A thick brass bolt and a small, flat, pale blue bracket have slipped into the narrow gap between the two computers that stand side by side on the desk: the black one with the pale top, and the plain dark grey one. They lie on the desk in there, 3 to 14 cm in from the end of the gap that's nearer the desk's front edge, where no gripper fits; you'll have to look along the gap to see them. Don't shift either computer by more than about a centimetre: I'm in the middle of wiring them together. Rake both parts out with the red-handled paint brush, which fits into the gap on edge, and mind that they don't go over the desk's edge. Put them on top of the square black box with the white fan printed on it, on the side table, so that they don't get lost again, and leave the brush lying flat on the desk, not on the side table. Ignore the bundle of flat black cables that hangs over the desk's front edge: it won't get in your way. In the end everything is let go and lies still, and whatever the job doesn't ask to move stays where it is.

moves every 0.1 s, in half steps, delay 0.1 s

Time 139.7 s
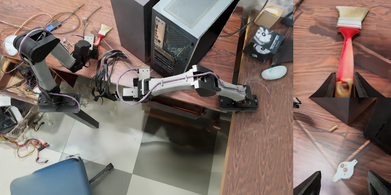C572 R499734354497565576600500504055 L426742410520551584597501476020

R504514497 L502510500
R502512498 L502510498
R502504498 L502510498
L502510498
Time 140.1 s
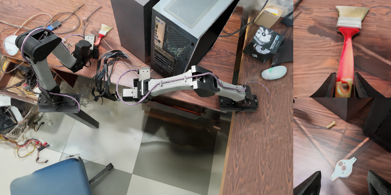C572 R500736354499566575600499503055 L426743411520551584597501476020

L500510498
L500510498
L499508496
L499508496
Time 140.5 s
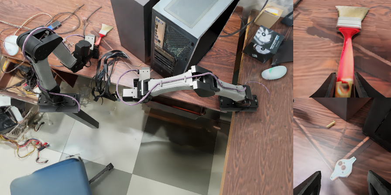C572 R500736354499566575600499503055 L427743411521550584597502475020

L497508496
L497508496
L497506496
L497506496
L497506496
L497506496
L497506496
R500516510498510500500 L497506496498500500526
R501532520496520501500 L497506496498500500526
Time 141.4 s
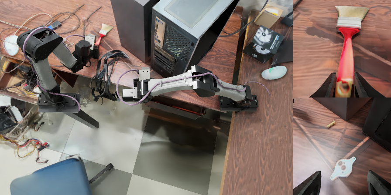C572 R499736354499566575600499502055 L427743411521550584597502474023

R504550526496522499500 L497506496498500500522
R519562527497520494500
R527558526497514492500 L497474496
R519546519497508494500 L497454492
